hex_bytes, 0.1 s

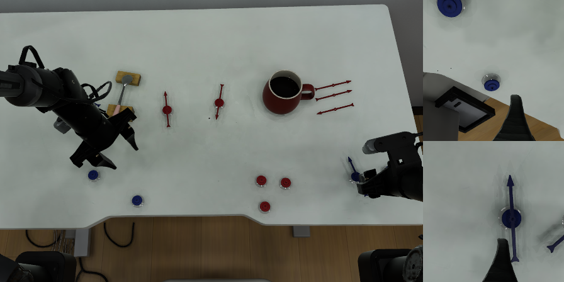R 339 773 211, -9 93 35, 97 0 24, 51. L -190 748 253, 29 94 -16, 73 -11 67, 51. Camera 855, -1 94 35, 100 1 0

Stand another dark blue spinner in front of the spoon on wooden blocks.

7F47EC81A81B7FB7D67A48107F37FA7F07E57C57B0
